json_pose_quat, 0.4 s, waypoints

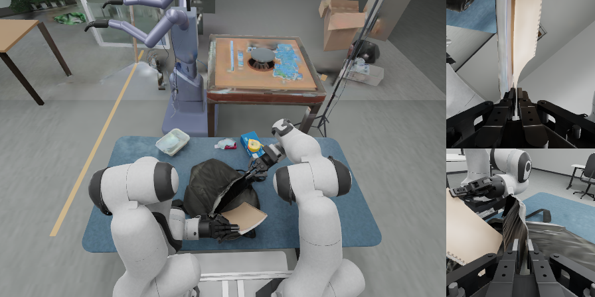R 496 -63 180, -51 78 -36, 81 58 11, 9. L 233 3 164, 3 -100 9, 76 8 65, 3. Camera -98 78 1133, 62 -1 -78, 2 -100 3
{"right": {"position": [0.496, -0.063, 0.180], "rotation": [0.483, -0.349, -0.745, -0.299], "gripper": 0.009}, "left": {"position": [0.233, 0.003, 0.164], "rotation": [0.674, 0.610, 0.291, -0.299], "gripper": 0.003}}

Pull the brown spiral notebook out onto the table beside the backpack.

{"right": {"position": [0.494, -0.063, 0.181], "rotation": [0.487, -0.346, -0.744, -0.298], "gripper": 0.000}, "left": {"position": [0.246, 0.033, 0.199], "rotation": [0.686, 0.491, 0.296, -0.448], "gripper": 0.000}}
